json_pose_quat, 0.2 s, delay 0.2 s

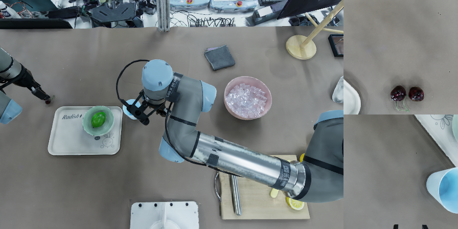R 475 29 116, 9 10 -99, 65 75 14, 33. L 585 531 65, 0 0 -100, 73 69 0, 76. Camera 198 -31 823, 34 -1 -94, -2 -100 0
{"right": {"position": [0.475, 0.029, 0.116], "rotation": [0.027, 0.351, 0.934, 0.063], "gripper": 0.033}, "left": {"position": [0.585, 0.531, 0.065], "rotation": [0.002, 0.397, 0.918, -0.001], "gripper": 0.076}}

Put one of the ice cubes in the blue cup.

{"right": {"position": [0.517, -0.157, 0.127], "rotation": [0.008, 0.429, 0.903, -0.004]}, "left": {"rotation": [0.002, 0.396, 0.918, 0.000]}}
